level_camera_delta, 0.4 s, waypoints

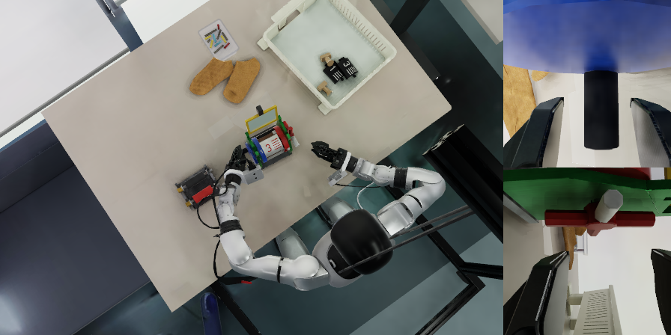R 195 1385 238, -92 2 39, -1 -100 3, 39. L -38 1410 235, 20 47 86, 25 83 -51, 35. Camera 1474, 0 99 13, 100 0 0

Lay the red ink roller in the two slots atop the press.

R500500500500500500501 L479482453493495501501
